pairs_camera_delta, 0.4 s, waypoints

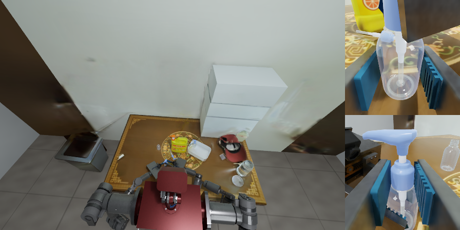R -53 417 1205, -90 -23 38, 43 -65 62, 21. L -60 444 1236, 75 -28 60, 63 57 -52, 32. Camera 1245, 1 -68 -73

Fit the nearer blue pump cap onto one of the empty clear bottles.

R: position x=+0 y=+2 z=+3 rotation rx=-0.3 ry=+0.0 rz=+0.0 grip=-5 | L: position x=+0 y=+3 z=+3 rotation rx=+0.1 ry=+0.0 rz=+0.2 grip=-6
